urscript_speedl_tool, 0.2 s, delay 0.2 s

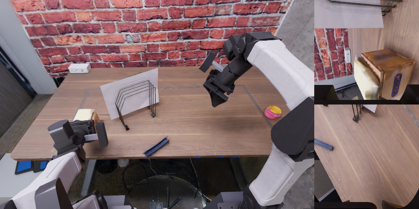R 237 420 428, -35 91 19, 49 0 87, 59. L -353 514 376, -14 43 89, 6 90 -43, 38. Camera 630, -1 72 70, 100 1 0

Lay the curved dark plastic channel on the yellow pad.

speedl(in_tool([0.003, 0.003, -0.008, -0.04, 0.02, 0.06]), a=5) # right
rq_move(54) # right
speedl(in_tool([0.003, 0.030, -0.079, 0.00, 0.00, 0.00]), a=5) # left
rq_move(105) # left
